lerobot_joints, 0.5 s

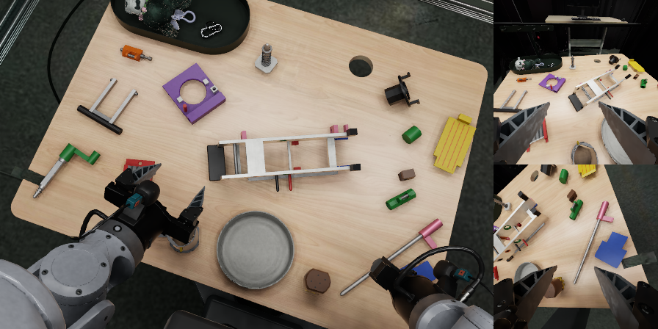R joints -132 -62 87 -125 75 42 -37, 230 -176 96, 37 25 -89, -24 -90 -35, 60. L joints 150 -62 -86 -130 -19 12 12, 249 191 164, 80 -13 -59, -16 -99 1, 78. Camera 93 23 937, 27 9 -96, 33 -95 0
{"right_j1.pos": -132.0, "right_j2.pos": -61.5, "right_j3.pos": 86.9, "right_j4.pos": -124.9, "right_j5.pos": 75.2, "right_j6.pos": 41.7, "right_j7.pos": -36.7, "right_grip.pos": 76, "left_j1.pos": 150.1, "left_j2.pos": -62.1, "left_j3.pos": -86.3, "left_j4.pos": -130.5, "left_j5.pos": -19.5, "left_j6.pos": 12.4, "left_j7.pos": 11.6, "left_grip.pos": 100}

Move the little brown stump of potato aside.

{"right_j1.pos": -121.0, "right_j2.pos": -55.5, "right_j3.pos": 72.3, "right_j4.pos": -127.5, "right_j5.pos": 83.7, "right_j6.pos": 51.0, "right_j7.pos": -52.2, "right_grip.pos": 78, "left_j1.pos": 150.1, "left_j2.pos": -62.1, "left_j3.pos": -86.3, "left_j4.pos": -130.5, "left_j5.pos": -19.5, "left_j6.pos": 12.4, "left_j7.pos": 11.6, "left_grip.pos": 100}
